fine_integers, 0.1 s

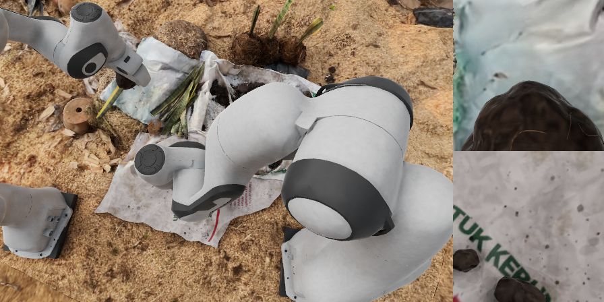R 147 26 87, 0 1 -100, 61 79 1, 51. L 464 241 124, -1 1 -100, -38 -93 -1, 67. Camera 40 -158 923, 26 4 -96, 15 -99 0
14714,2611,8664,-10093,-29719,-178,5145,46399,24120,12352,-30733,6033,122,6703

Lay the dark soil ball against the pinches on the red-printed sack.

15033,186,14896,-8886,-30062,14,6252,42523,22545,16950,-30513,7432,78,6358
